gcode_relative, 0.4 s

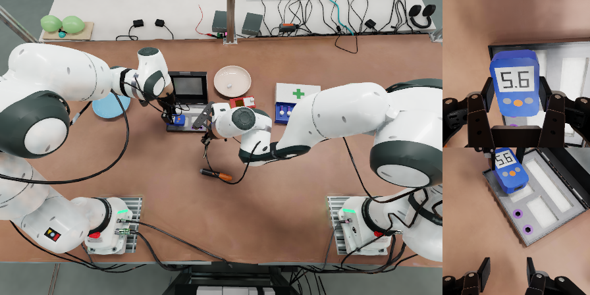R 346 114 96, 25 39 -88, 84 -55 0, 50. L 443 286 66, -21 -1 -98, 97 -13 -21, 56. Camera -11 32 940, 33 2 -95, -1 -100 -3

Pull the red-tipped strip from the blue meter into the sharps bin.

T1 G91 G1 X0.0 Y0.6 Z0.0 A0.0 B0.0 C0.0 S50.5
T2 G91 G1 X1.1 Y-1.5 Z-14.8 A-0.3 B0.2 C0.0 S13.7
